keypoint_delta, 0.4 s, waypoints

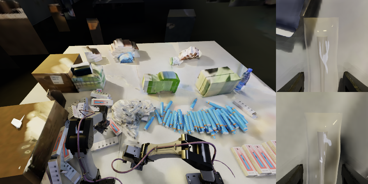R -38 868 209, -26 96 5, 20 0 98, 41. L -301 868 448, -24 96 13, 48 0 88, 41. Camera 882, -2 71 70, 100 2 0

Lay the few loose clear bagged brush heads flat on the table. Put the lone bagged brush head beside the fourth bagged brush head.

R505508497501500508500500497 L498509493500500495504500505
